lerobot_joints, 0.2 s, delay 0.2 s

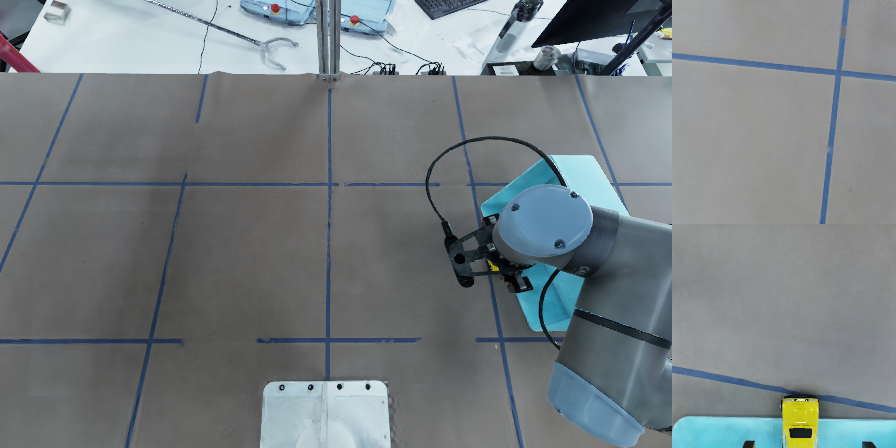R joints 29 -76 123 -115 97 -38, 360 -357 125, 7 -37 -93, 98 20 0, 72. L joints -94 -87 -94 -85 -134 1, 465 867 240, -1 4 -100, 7 -100 -4, 88. Camera 228 -18 691, 35 -1 -94, -1 -100 1
{"right_j1.pos": 29.4, "right_j2.pos": -76.1, "right_j3.pos": 122.9, "right_j4.pos": -114.6, "right_j5.pos": 97.3, "right_j6.pos": -37.9, "right_grip.pos": 82, "left_j1.pos": -94.2, "left_j2.pos": -87.5, "left_j3.pos": -93.9, "left_j4.pos": -85.0, "left_j5.pos": -133.9, "left_j6.pos": 0.9, "left_grip.pos": 100}

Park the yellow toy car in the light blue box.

{"right_j1.pos": 29.4, "right_j2.pos": -75.5, "right_j3.pos": 123.4, "right_j4.pos": -115.6, "right_j5.pos": 97.3, "right_j6.pos": -37.9, "right_grip.pos": 82, "left_j1.pos": -94.2, "left_j2.pos": -87.5, "left_j3.pos": -93.9, "left_j4.pos": -85.0, "left_j5.pos": -133.9, "left_j6.pos": 0.9, "left_grip.pos": 100}
